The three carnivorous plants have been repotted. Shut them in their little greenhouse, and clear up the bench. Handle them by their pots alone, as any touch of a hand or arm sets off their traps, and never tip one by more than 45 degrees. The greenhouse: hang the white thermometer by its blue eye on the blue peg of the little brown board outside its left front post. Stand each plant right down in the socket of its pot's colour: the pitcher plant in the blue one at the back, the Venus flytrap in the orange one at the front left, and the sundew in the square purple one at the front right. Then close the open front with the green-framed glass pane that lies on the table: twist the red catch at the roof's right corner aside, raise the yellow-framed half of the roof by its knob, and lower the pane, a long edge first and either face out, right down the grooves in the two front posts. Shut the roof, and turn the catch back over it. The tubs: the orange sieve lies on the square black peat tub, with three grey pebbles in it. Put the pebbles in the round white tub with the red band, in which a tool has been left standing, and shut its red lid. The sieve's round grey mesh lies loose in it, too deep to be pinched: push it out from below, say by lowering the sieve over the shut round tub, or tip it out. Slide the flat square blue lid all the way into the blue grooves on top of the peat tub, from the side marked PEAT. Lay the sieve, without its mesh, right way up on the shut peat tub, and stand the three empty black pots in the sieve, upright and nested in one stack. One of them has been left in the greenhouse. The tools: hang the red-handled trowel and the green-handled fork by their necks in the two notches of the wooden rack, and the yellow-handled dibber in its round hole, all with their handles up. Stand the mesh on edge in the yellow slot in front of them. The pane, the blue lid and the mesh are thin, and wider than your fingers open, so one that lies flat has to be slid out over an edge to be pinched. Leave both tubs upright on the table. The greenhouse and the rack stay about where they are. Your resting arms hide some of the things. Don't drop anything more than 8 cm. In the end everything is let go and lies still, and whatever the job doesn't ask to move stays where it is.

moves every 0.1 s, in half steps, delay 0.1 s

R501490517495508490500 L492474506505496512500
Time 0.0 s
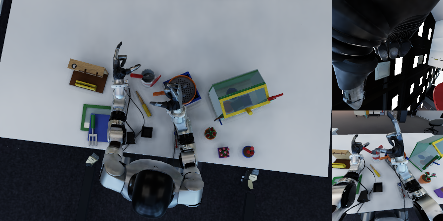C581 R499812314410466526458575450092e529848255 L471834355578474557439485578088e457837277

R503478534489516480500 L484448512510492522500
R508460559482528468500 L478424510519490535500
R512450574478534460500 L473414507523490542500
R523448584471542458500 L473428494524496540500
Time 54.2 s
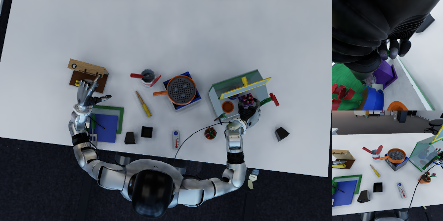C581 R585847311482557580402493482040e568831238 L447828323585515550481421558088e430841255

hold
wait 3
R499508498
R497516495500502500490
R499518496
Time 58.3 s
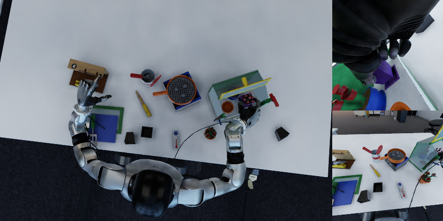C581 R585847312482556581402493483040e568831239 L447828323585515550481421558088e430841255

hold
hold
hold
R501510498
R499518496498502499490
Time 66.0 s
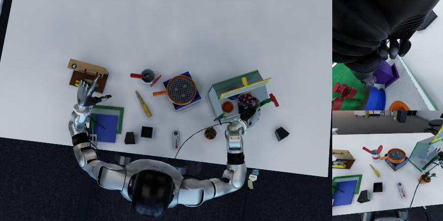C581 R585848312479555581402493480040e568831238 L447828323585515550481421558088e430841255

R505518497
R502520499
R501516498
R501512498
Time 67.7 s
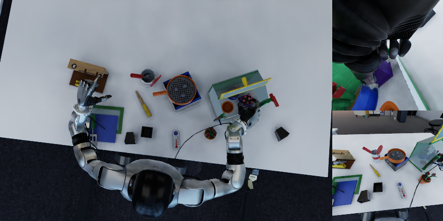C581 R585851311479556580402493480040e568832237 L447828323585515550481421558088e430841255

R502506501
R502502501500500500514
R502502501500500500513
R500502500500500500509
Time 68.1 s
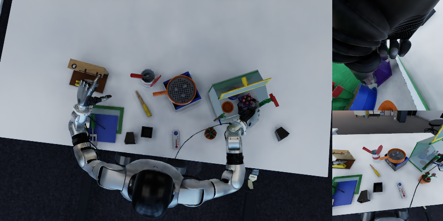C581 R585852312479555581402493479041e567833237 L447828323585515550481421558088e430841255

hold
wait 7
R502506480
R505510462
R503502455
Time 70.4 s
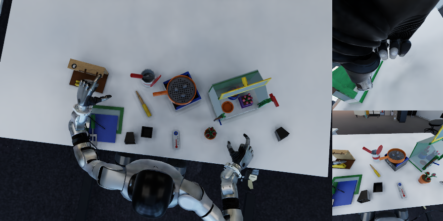C581 R574853272469558576412513454059e562821195 L447828323585515550481421558088e430841255

R406476485510460503500
R418480511502468515500
R429486521495474526500
R452492521492482527500
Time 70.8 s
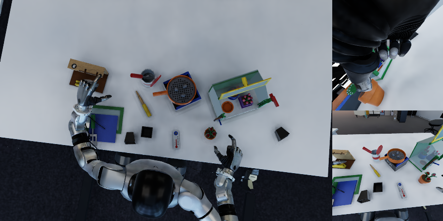C581 R560849271452553570424516436061e560817191 L447828323585515550481421558088e430841255

R471498514491490522500
R486500504494498515500
R492502500495500509500
R497504497496500505500
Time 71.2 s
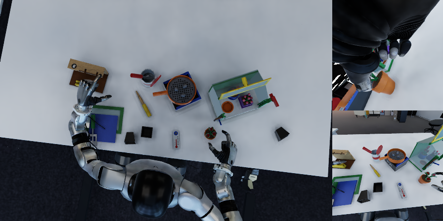C581 R555848274443550565428507431061e562817194 L447828323585515550481421558088e430841255

R497504497
R499504496
R499504496
R499502498
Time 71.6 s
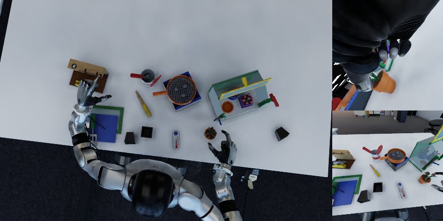C581 R555848274442550565428506431061e562817194 L447828323585515550481421558088e430841255

hold
hold
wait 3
R494512507
R488524513
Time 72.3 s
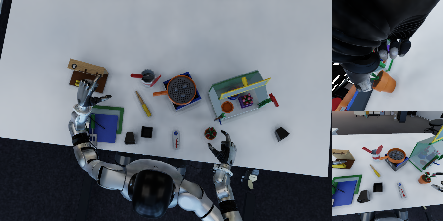C581 R555848273442549565428505431061e562818195 L447828323585515550481421558088e430841255

R485536516
R485542514
R486540511
R488538507
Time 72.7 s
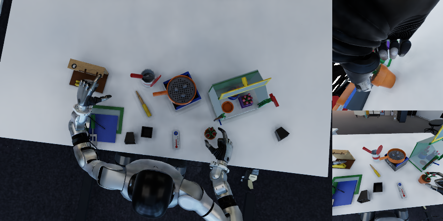C581 R552852277441548565428505431061e564822198 L447828323585515550481421558088e430841255

R495526503
R498516499
R502508499499502498460
R502502501501502498460
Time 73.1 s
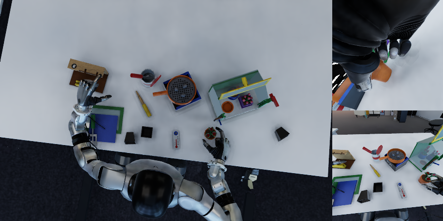C581 R551856277441549564428503431053e564825200 L447828323585515550481421558088e430841255

R502502501501502498460
R500502500501500498460
R500502500501500498460
hold
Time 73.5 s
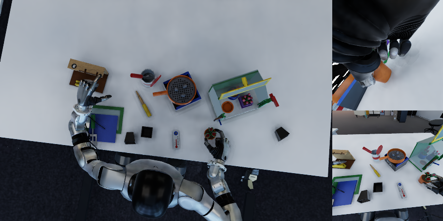C581 R551856278442549565427504432045e564825200 L447828323585515550481421558088e430841255

hold
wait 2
R501482498 L492506491503494503500
R501462498 L484510483505486506500
R504448487507500506490 L483510480506486508500
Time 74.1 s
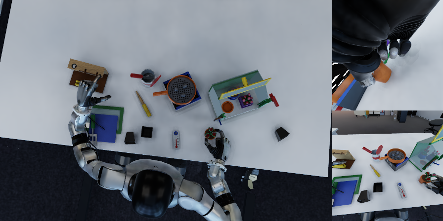C581 R551856277443551564427504432045e564824199 L447829323584516552480420557088e430841254

R507444477516500511490 L486504483507488506500
R522440475525504516490 L492500491505494504500
R533434478530508519490 L497500497
R555440497529514521490
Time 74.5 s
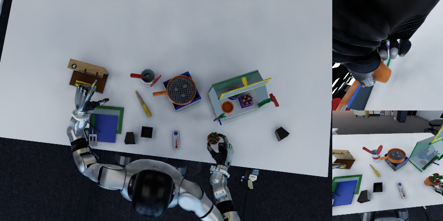C581 R554849272441544568425502434045e561819193 L444830320580517557479418554088e430843250

R565450513525516522490
R570466539514512515490
R569478556507508506490
R557498569492496491490
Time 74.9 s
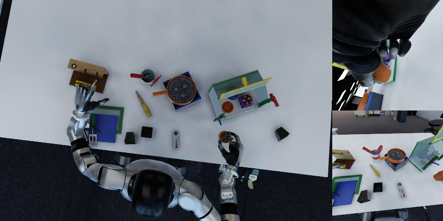C581 R564842275443530576420502440045e561819193 L444830320580517557479418553088e430843250

R542512571480486484490
R525522557473482480490
R514522546475482478490
R506518535485490487490
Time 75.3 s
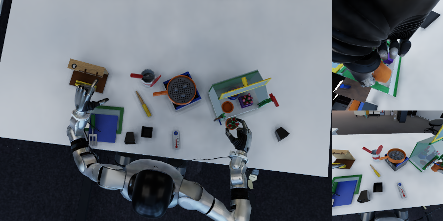C581 R570844287440544567427504432045e569819206 L444830320580517557479418553088e430843250

R505512533493496494490
R501508532
R501506532
R503504534
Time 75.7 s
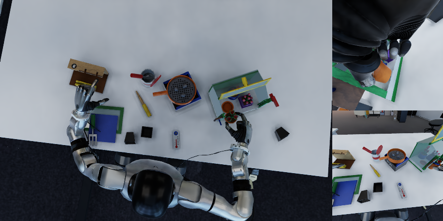C581 R570846294439549562430503429045e571819213 L444830320580517557479418553088e430843250

R502502536
R503502540
R503506538
R505500535
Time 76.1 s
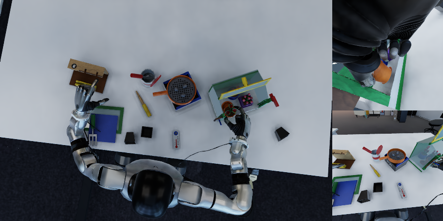C581 R569848300439549562430502429045e571823218 L444830320580517557479418553088e430843250

R504498528
R505494518
R505488510
R505486506
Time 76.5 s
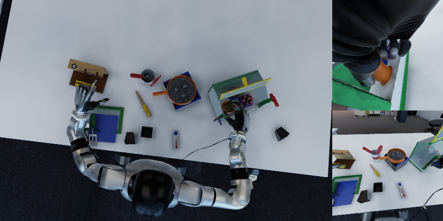C581 R569850304439550561430501429045e571826222 L444830320580517557479418553088e430843250

R505486506
R505486506
R505486506
R503486505
R503488503
R501490502
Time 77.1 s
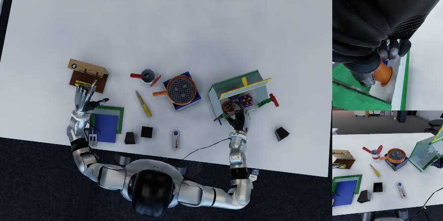C581 R570849304439550562430502429045e571826222 L444830320580517557479418553088e430843250

R501492502
R499496502
hold
hold
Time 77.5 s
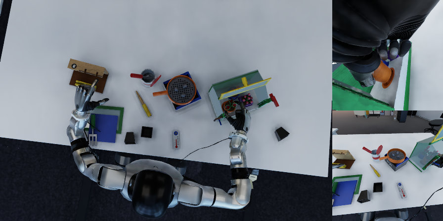C581 R570848304439550562430503429045e571826222 L444830320580517557479418553088e430843250

hold
R498504501502502501490
R495510503504502501490
R494514505
R495518503
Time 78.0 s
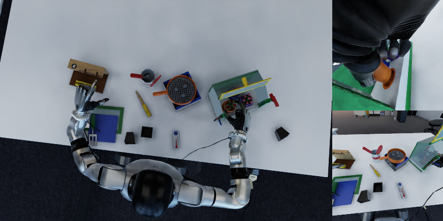C581 R569848305440548564429504430045e571827222 L444830320580517557479418553088e430843250

R499518502
R499516502
R498512501
R498508501
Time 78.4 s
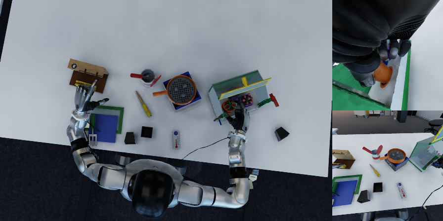C581 R570850305440548564429505430045e570829223 L444830320580517557479418553088e430843250

R496506501
R496506501
R496506499
R496506499
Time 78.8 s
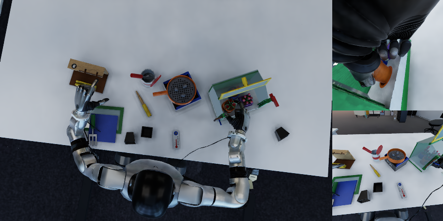C581 R570851306440548564429505430045e570829223 L444830320580517557479418553088e430843250

R498504499
hold
hold
R500508500
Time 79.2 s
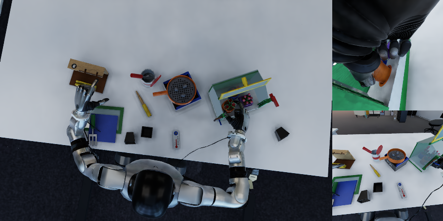C581 R569851305440548564429504430045e570829223 L444830320580517557479418553088e430843250

R500514500
R500512500
R500506500
R500504500500500500514
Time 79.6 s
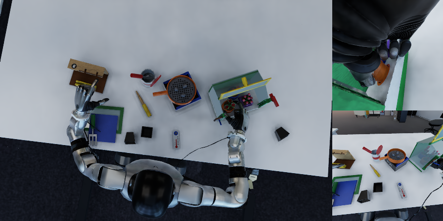C581 R569852306440548564429505430045e570830223 L444830320580517557479418553088e430843250

R500504500500500500513
R500504500499500502510
hold
hold
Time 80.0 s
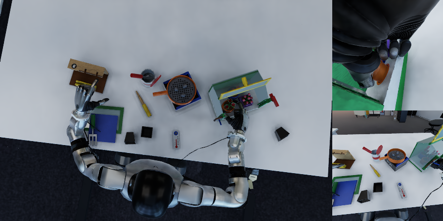C581 R569853306440548564429505430049e570830223 L444830320580517557479418553088e430843250

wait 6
R503506482
R504512466
R505514456
R503514455
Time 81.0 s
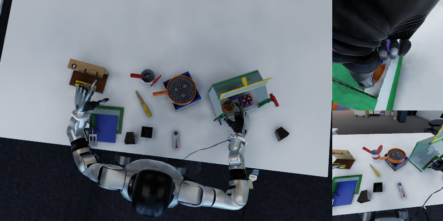C581 R570855302440548563429504430050e570829220 L444830320580517557479418553088e430843250

R505500462501496498500
R507500462499492498500
R511490462495472496500
R517488457489456495500
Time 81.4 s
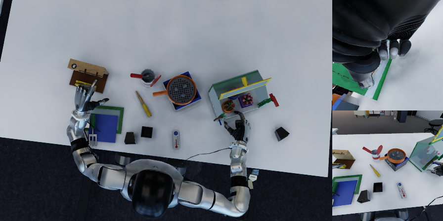C581 R571856294437550560432503427050e570826215 L444830320580517557479418553088e430843250

R521482450492444491500
R514480444496436491500
R503480440503430488500
R495482438508430486500
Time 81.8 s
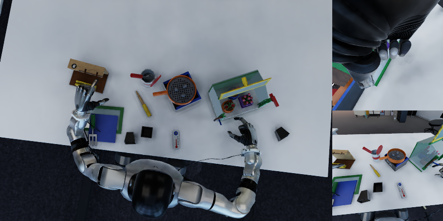C581 R573854286422554533461500408050e571824215 L444830320580517557479418553088e430843250

R481490436511430482500
R473492434516430482500
R462492439522430481496
R455492441526430481500
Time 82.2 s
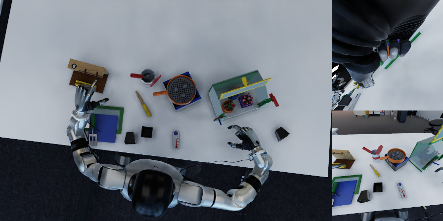C581 R569851276419559501505510401050e570828221 L444830320580517557479418553088e430843250

R444494448530430477500
R438492455534430477500
R425496464534430475500
R418496468538428471500
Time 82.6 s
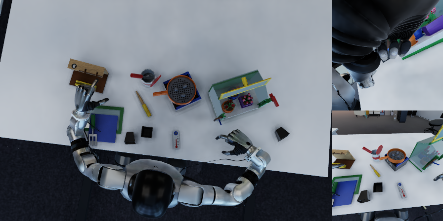C581 R559850268432571480548523415050e569832225 L444830320580517557479418553088e430843250

R407500477537430467500
R401504482535430464500
R397506495532434461500
R397508503531438459500
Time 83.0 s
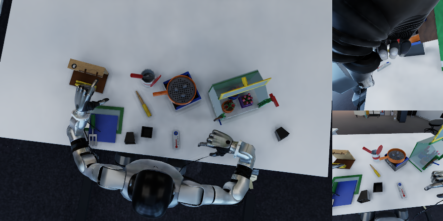C581 R543850265457587474582525449050e568834227 L444830320580517557479418553088e430843250

R401512511524446461500
R406514514519452464500
R420514518511462468500
R430516517508470471500e480496563
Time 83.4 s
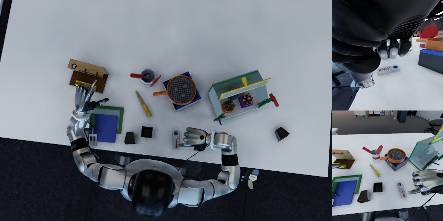C581 R526850269485597481598511481050e564838237 L444830320580517557479418553088e430843250

R451516511502478480500e486490548
R462512508500484485500
R477508502497490495500
R488504499
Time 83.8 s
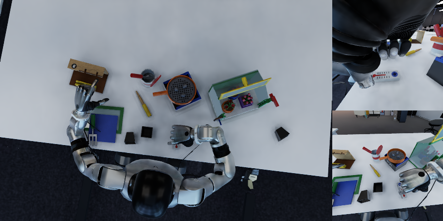C581 R518852272500599484600499494050e561837246 L444830320580517557479418553088e430843250

R497502497
R495500496
R495500496
R495500496
R497500497
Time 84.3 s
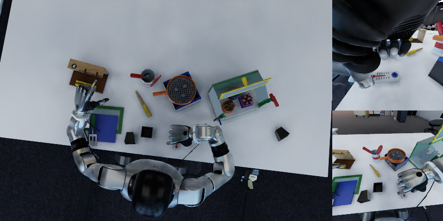C581 R517852272501598483600498495050e560837246 L444830320580517557479418553088e430843250

hold
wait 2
R498514499500494500500
R499528498500490500500
R501542498501490498500
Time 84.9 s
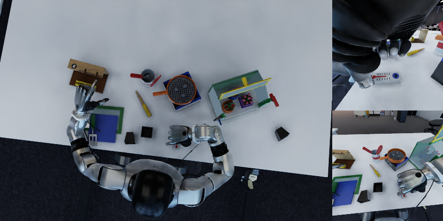C581 R516853271500598483600499497050e560838247 L444830320580517557479418553088e430843250

R502546499499490498500
R502542499499490498500
R502536499499490498500
R503524497
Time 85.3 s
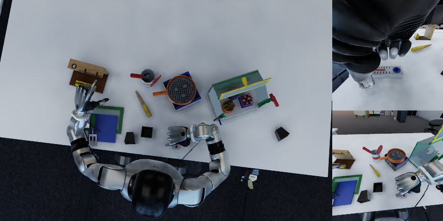C581 R516860271501598483600499504050e557840247 L444830320580517557479418553088e430843250

R503514497
R500500500500500500500
R500500500
hold
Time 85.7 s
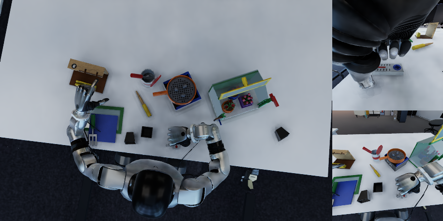C581 R516861271502598483600499505050e557841247 L444830320580517557479418553088e430843250

hold
hold
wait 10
R502478501499508498500
R504456501499516498500
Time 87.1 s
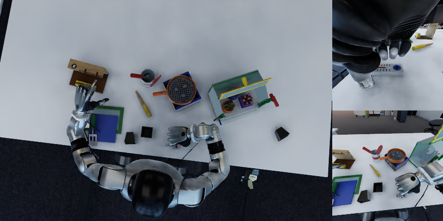C581 R517861271502598483600499504050e557840247 L444830320580517557479418553088e430843250

R499448502500516500500
R495454503501512502500
R495472503501506502500
R496484501e510486503
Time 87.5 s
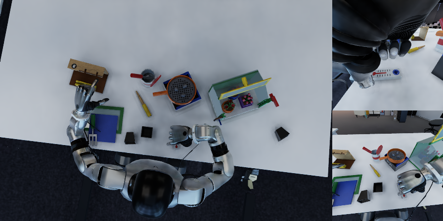C581 R518854271502598481600497496050e560838246 L444830320580517557479418553088e430843250

R496492501e506490502
R498496501
R496498501
R497498503
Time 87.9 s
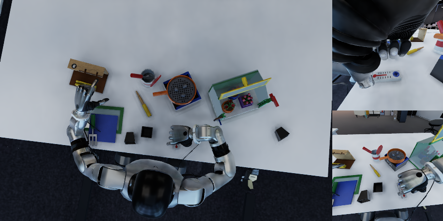C581 R517853271501598481600498495050e561836246 L444830320580517557479418553088e430843250

hold
hold
hold
hold
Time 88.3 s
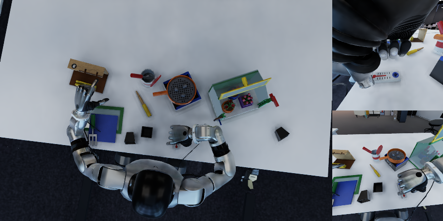C581 R517852271501598482600498495050e561836247 L444830320580517557479418553088e430843250

R498500499e501498502
R494498498500496500500e502490507
R488494499501490498500e506480514
R483492495501486498500e508470521
R480492490501484498500e510460522
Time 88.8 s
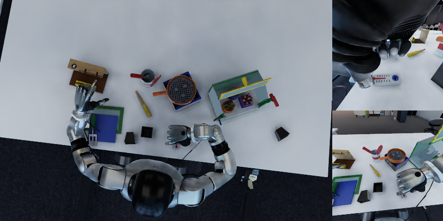C581 R516851272502599483600498499050e562834248 L444830320580517557479418553088e430843250

R481496486499482498500e512452522
R482498484497482497500e512444522
R486500483493486496500e511440520
R493502481491490495500e511438514
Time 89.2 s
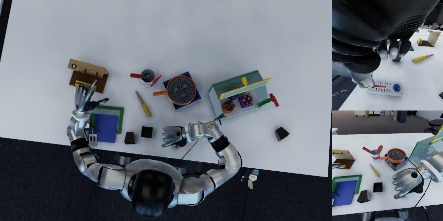C581 R512849270505599485599496510050e564825253 L444830320580517557479418553088e430843250

R501504482490494497500e510436507
R507504483490498499500e510438501
R512502487489504501500e509440496
R516502488489508501500e507446492
